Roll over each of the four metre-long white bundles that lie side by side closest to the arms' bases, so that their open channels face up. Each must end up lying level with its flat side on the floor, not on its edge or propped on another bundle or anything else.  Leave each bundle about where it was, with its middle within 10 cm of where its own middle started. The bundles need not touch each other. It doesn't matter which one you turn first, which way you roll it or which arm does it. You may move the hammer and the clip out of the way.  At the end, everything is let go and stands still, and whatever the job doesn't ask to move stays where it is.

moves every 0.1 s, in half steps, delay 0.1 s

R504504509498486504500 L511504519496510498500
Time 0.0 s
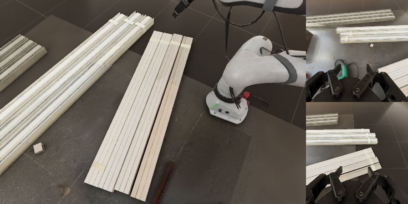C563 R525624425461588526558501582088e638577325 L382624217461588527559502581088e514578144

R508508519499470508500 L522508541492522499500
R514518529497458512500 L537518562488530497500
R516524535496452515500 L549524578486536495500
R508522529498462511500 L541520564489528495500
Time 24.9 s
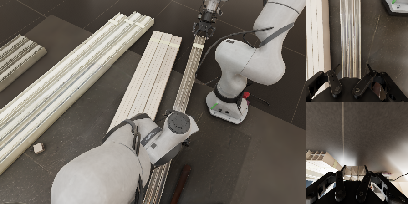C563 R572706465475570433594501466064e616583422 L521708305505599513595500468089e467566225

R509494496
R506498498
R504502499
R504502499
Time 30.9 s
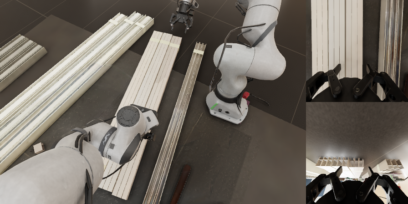C563 R539708487477566429595500469088e600610440 L483707310504599513595500470089e454563220

R502498496
R502498496
R502498496
R502498496
R502498496
R502498496
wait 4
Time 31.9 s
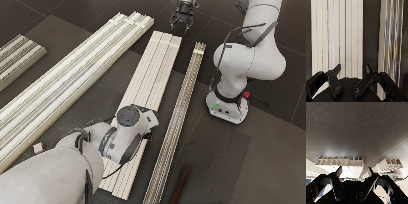C563 R539708487478566429595499470088e600609440 L483707310504599513595500470089e454563220

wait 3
R501532502
R503562500 L501502502
R501576502
R497580502
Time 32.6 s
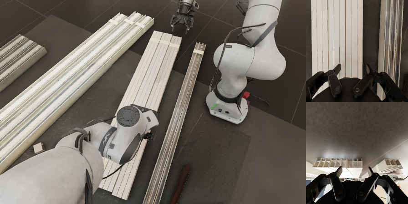C563 R541711486478566428595498469088e601610440 L483707310504599513595500470089e454563220

R489560495
R487538489
R485516479504496502500 L502502503
R483500470506496501500 L502502503
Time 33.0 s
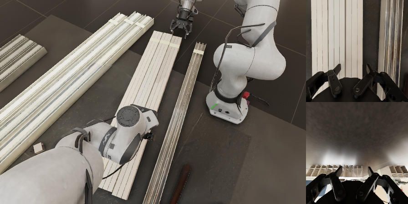C563 R540718484477565428595498468088e601612440 L483707310504599513595500470089e454563220

R483492463506498501500 L502502503
R483486448e533460484 L501502504
R478484435e534462483 L502502506
R476484426 L502500506
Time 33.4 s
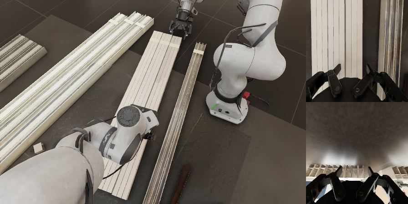C563 R538718482477567430595499468088e602609439 L483707310504599513595500470089e454563221

R483488438 L502500506
R488492452 L502500506
R497504485 L501500504
R502516513
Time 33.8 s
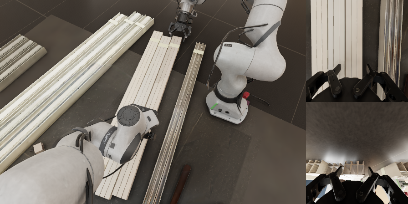C563 R537716476476567430595500468088e605605438 L484707311504599513595500470089e454564221

R501516512498496501460
R500516507498496501460 L498500501
R500514507498494501460
R500512503498494501460
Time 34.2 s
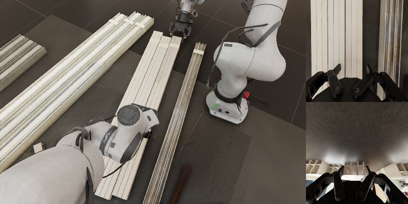C563 R537717477476567430594500467071e605606438 L484707311505599514595500470089e454564221

R499512498497494500460
R499510498497494500460
R498484497496494501460
R498458494494494502460
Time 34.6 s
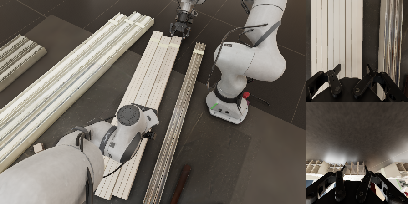C563 R537717477476567430594500467064e605606438 L484707311505599513595500470089e454564221

R497428490488494504490
R497398482482494506490
R497394482480494507490
R503384473476496508490e520494493
